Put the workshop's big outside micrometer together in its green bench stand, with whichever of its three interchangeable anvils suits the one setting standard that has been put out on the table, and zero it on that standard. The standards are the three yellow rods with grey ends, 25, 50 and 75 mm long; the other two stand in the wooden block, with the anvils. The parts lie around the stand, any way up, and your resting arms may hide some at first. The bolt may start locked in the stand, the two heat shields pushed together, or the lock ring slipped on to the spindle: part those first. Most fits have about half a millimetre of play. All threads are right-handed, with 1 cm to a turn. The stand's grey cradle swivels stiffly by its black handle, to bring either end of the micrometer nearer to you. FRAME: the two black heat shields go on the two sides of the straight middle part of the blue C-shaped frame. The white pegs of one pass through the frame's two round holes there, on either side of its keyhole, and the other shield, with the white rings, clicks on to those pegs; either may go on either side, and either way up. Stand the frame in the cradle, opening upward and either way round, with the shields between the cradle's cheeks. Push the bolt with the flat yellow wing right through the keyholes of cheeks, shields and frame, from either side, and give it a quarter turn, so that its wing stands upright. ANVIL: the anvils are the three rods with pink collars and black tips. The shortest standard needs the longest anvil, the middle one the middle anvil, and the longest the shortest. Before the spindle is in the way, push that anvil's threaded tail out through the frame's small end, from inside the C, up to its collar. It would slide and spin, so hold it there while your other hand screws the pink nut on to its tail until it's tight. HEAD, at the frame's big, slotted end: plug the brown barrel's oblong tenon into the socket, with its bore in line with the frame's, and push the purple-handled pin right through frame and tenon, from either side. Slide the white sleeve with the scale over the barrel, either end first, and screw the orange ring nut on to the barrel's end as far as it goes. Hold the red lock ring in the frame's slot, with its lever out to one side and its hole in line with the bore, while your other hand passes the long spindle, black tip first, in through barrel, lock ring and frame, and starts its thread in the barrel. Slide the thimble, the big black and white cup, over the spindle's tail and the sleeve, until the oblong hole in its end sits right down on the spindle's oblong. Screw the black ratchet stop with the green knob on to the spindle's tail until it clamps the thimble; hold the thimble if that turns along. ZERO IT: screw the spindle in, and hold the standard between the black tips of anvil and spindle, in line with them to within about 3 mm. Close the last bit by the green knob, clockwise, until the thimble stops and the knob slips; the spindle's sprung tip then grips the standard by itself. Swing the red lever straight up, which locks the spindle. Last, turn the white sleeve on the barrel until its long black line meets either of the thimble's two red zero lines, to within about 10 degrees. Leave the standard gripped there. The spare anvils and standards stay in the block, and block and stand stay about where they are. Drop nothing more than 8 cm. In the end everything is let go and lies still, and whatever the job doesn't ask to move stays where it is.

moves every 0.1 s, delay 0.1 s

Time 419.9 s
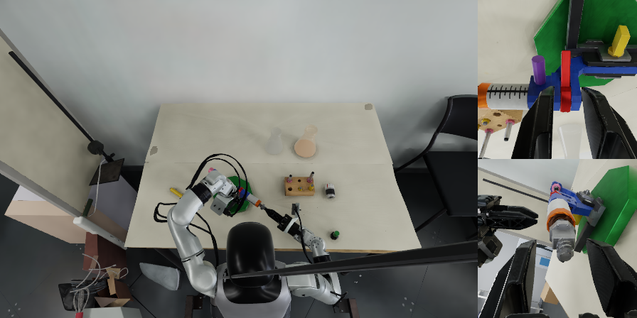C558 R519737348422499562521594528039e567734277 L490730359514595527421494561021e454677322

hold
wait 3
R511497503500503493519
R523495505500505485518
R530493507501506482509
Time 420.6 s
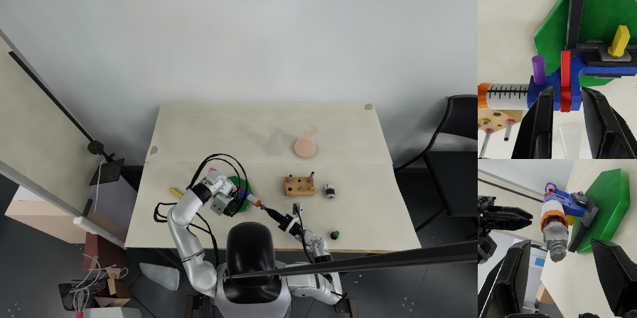C558 R522738348423504564527592527052e568732277 L490730359514595527421494561021e454677322

R531493507502507482500
R531495508502508481500
R532495508502508481500e507491500
R532497509501507480500e506493502
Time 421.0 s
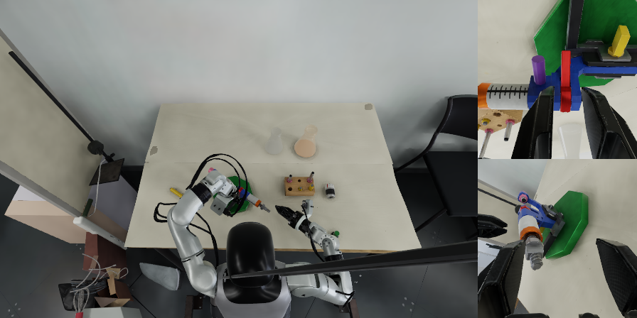C558 R533737351431521570551582525057e574727277 L490730359514595527421494561021e454677322

R534500509501508479500
R535501509501508479500
R536501509502508479500
R536503509501508479500
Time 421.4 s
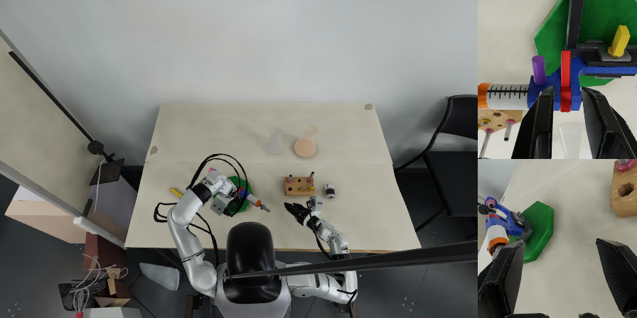C558 R544737354444535575571567522057e576724277 L490730359514595527421494561021e454677322

R538504509501509478500
R538505509501509479500
R538506509501509478500
R539506510502509478500
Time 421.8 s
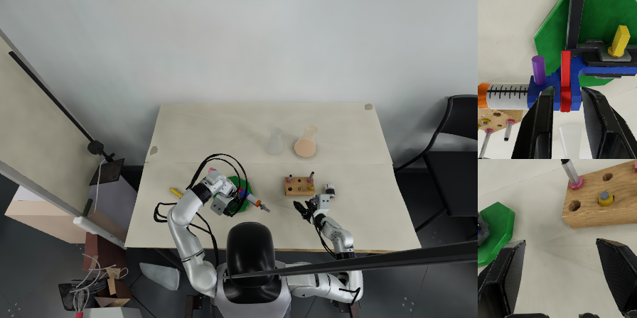C558 R555740357460547579587547516057e579720278 L490730359514595527421494561021e454677322

R539506510502509478500
R539508509502509478500
R539508509502509478500
R539507510502509478500
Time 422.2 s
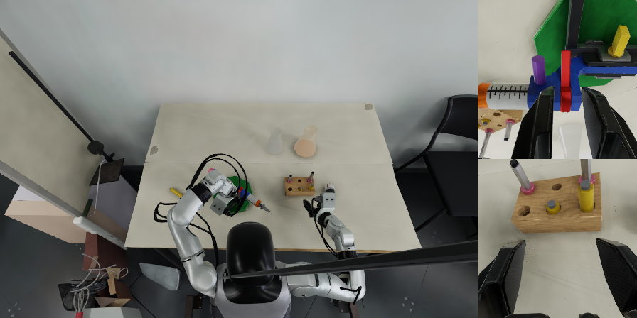C558 R567744359480553582597523508057e580718278 L490730359514595527421494561021e454677322

R539507510502509478500
R537508509502509479500
R533507508502508481500
R528505507502506484500
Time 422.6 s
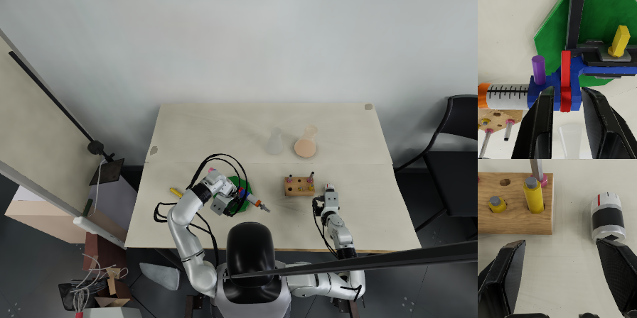C558 R579748362501555584600499500057e580718280 L490730359514595527421494561021e454677322

R523504506502505487500
R519503505502504489500
R515501505502504491500
R513501504502503493500
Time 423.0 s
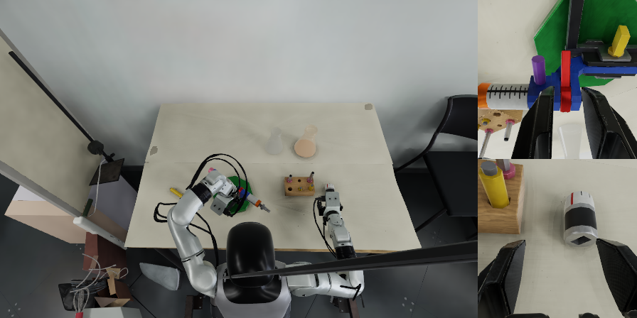C558 R585751364512553584599484496057e580718281 L490730359514595527421494561021e454677322

R512500504502503494500
R511500504502503494500
R511499504502503494500
R510499504502502495500
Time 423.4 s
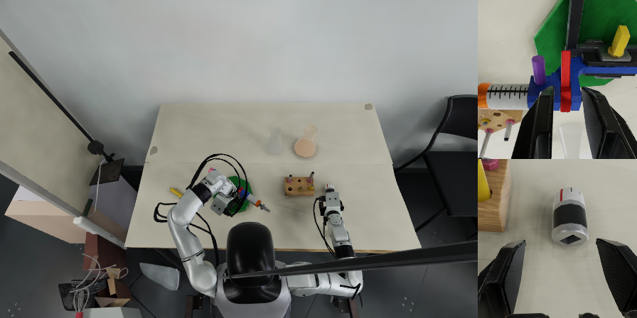C558 R588753364517552583597478493057e579719282 L490730359514595527421494561021e454677322

R508497504502502496500
R505496503502501498500
R503495503
R503495503
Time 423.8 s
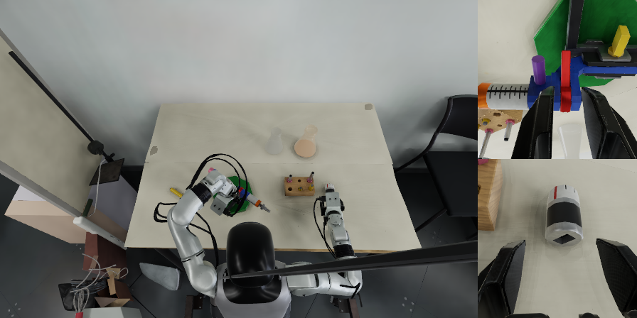C558 R590753365520552583597475492057e579720283 L490730359514595527421494561021e454677322

R503495502
R503495502
R502495502
R502496502
R502498501
hold
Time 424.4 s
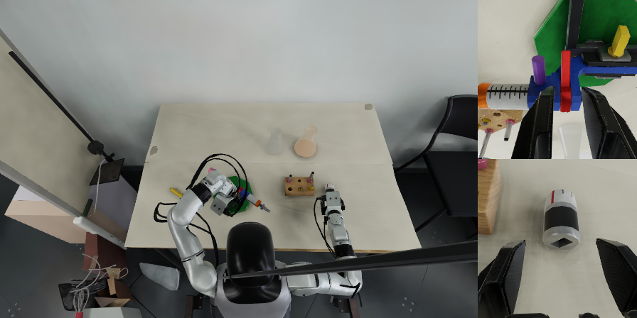C558 R590752365520550584596475492057e579720283 L490730359514595527421494561021e454677322

hold
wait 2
R502507507501501500500
R505512512
R504514511500501500500
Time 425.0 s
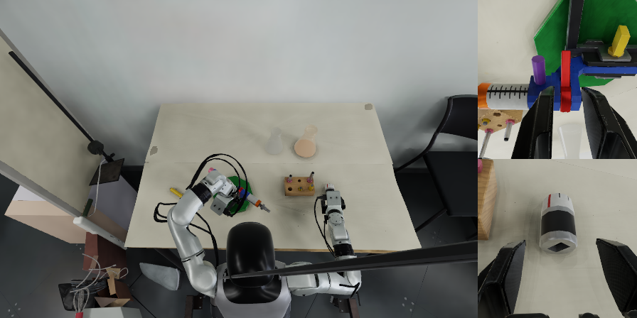C558 R591753367521549585596475490057e578720284 L490730359514595527421494561021e454677322

R504514508
R503511508
R503510508
R502509506
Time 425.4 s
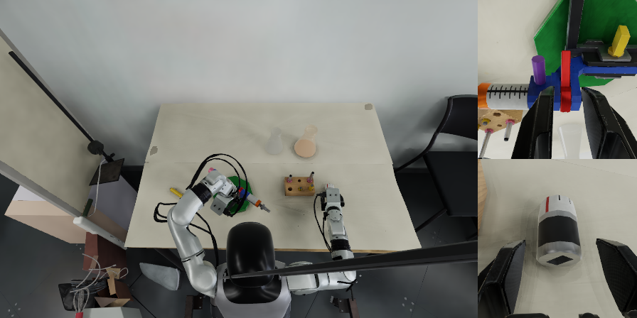C558 R593756371522548585596475489057e577722289 L490730359514595527421494561021e454677322

R501508506
R500506504
R500506504
R499505505
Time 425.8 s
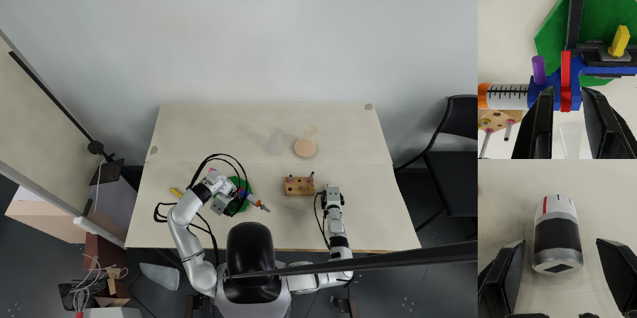C558 R594758373523549584596475489057e576723291 L490730359514595527421494561021e454677322

R499504505
R499504503
R498503502
R497502502
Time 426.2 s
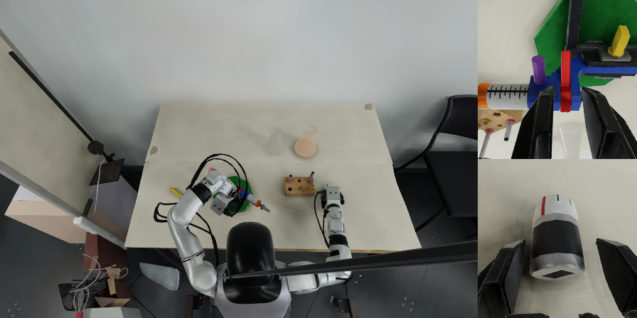C558 R594759374523549584596475489057e575723293 L490730359514595527421494561021e454677322

R497501501500499500460
R496501501500499500460
R497500501500499500460
R497501501500499500463
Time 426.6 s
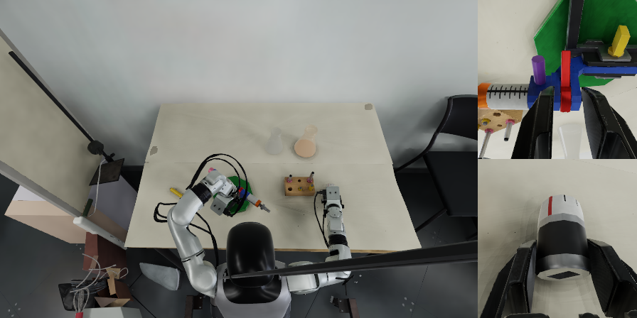C558 R594759375523549584596475488038e575724293 L490730359514595527421494561021e454677322

R497501501500499500463
R497501500500500500463
R498501500
hold
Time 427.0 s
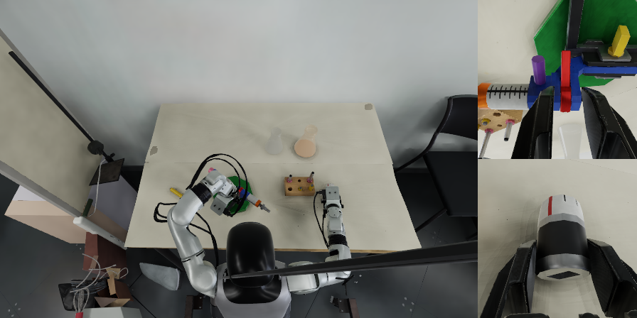C558 R594759375523548585596475489038e575724293 L490730359514595527421494561021e454677322

hold
hold
L509504494498494496500
L518508487495488491500
R499486497500499499490 L529507481491485489500
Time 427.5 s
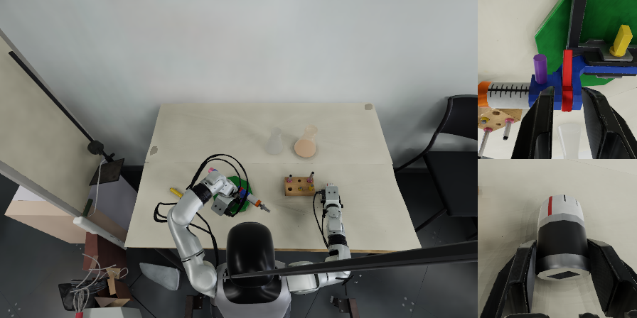C558 R593759375522548585596475489038e575723293 L492731359515595527419496558021e454677322

R497471495 L533505480489484490500
R496468497 L526502485491488493500
R488469492504495496490 L523496490491490493500
R481474483505492493490 L522492494491490494500
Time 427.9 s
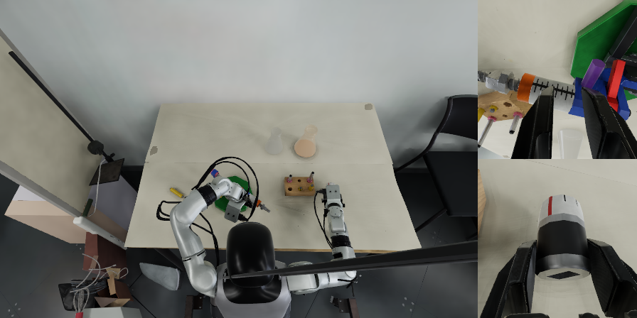C558 R593753372522549584596472491038e577720289 L502732353521595521411510545021e456677323

R476472479506489491490 L525489495490489494500
R472468483508488490490 L521483502489488495500
R470467484509487489490 L518479508487488495500
R474471488509489490490 L513479510488490495500
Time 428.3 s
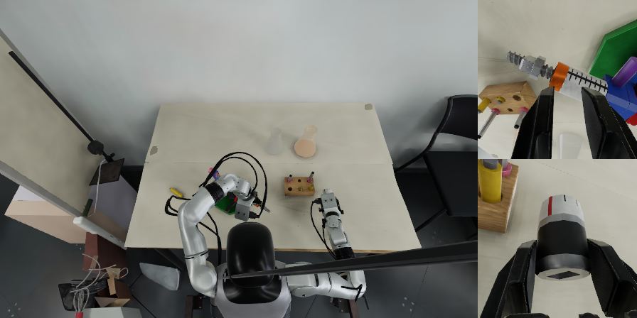C558 R585748363517545587593463501038e580717279 L510729353524596513407518532021e462676324

R473472488509488488490 L507485507493494496500
R472474485509487487490 L501493503497497497500
R476478488508489489490
R474478489509488489490
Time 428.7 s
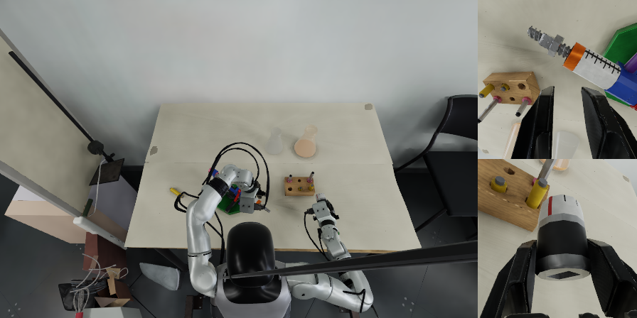C558 R576742356509538592587452511038e581712271 L512724355526596508406524525021e468677325

R470479486509487487490
R476484488507489489490
R473484490508488488490
R470486487508486487490
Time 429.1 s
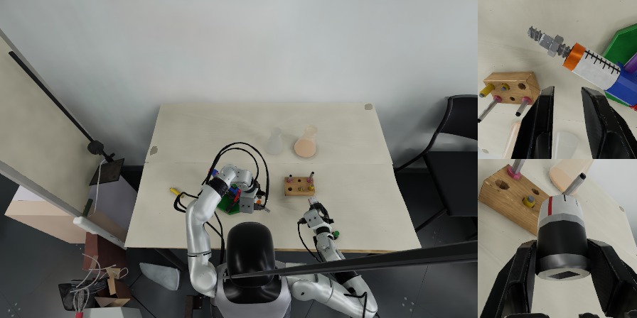C558 R568737351501530595578440518038e581709266 L512724355527596508406524524021e467677325

R475491489505489490490
R473492490505488490490
R469493488506487488490
R462496484506484485490
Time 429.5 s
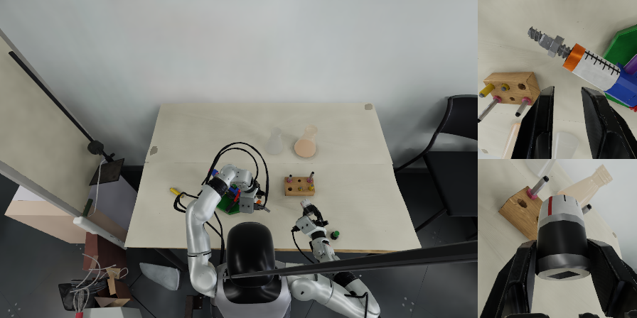C558 R559734347492524597567429523038e581706264 L512724355527596507406525524021e467677325

R460497485507483485490
R460500487507483485490
R462504488506484484490
R462508490506484484490
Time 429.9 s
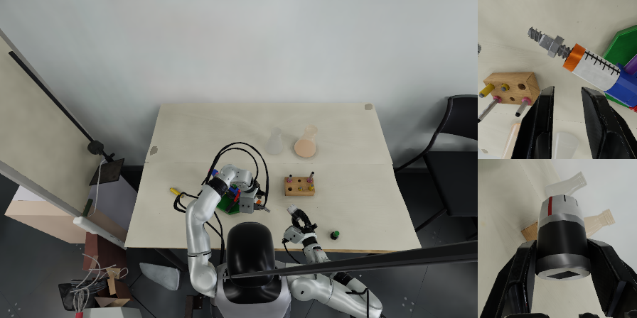C558 R546733342477518595547416528038e581704265 L512724355527596507406525524021e467677325

R463512492505485485490
R475511493502490490490
R483512494499493494490
R486510497499495496490
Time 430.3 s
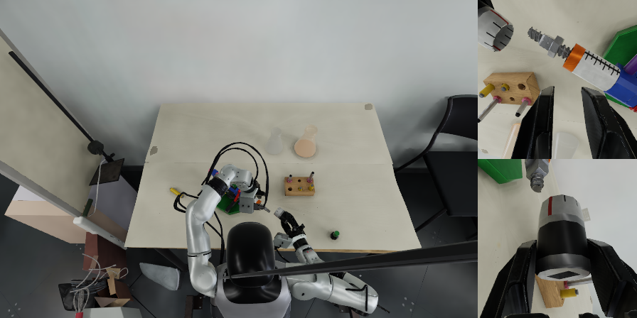C558 R536735341465516592529408527038e582708271 L512724355527596507406525524021e467677325

R485507502501496497490
R487508503499498497490
R488507504
R489506504
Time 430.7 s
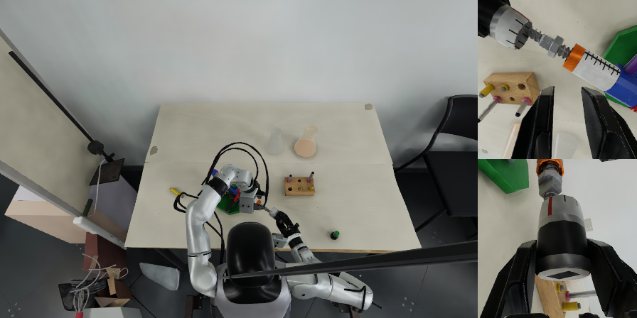C558 R531736342462516591525407527038e581713273 L512724355527596507406525524021e467677325

R491504503
R493503502
R493503502e494512498
R492502502e493513498
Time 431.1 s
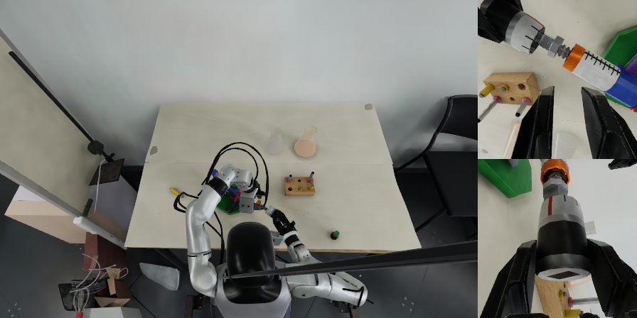C558 R528737344462517591525407528038e579718275 L512724355527596507406525524021e467677325

R492501503
R493500504501499499490
R495502501
R497503499
